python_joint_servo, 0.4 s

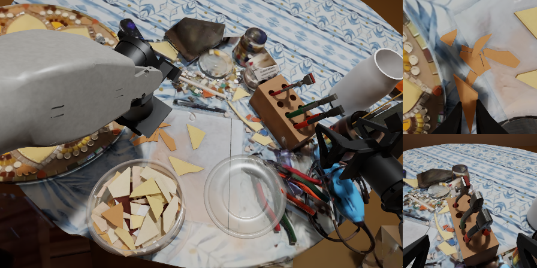R joints 32 -3 -2 126 -5 -27 0, 437 -238 182, 92 1 -38, 0 -100 -4, 89. L joints 70 42 -105 -93 91 54 -17, 539 110 78, 7 -11 -99, -73 -68 3, 14. Camera 278 165 629, 36 -28 -89, -23 -95 20
right.servo_j([0.551, -0.048, -0.031, 2.199, -0.092, -0.469, 0.006])
right.gripper.move(0.089)
left.servo_j([1.214, 0.734, -1.825, -1.626, 1.591, 0.948, -0.288])
left.gripper.move(0.014)

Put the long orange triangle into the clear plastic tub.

left.servo_j([1.289, 0.910, -1.834, -1.918, 1.526, 0.946, -0.236])
left.gripper.move(0.000)
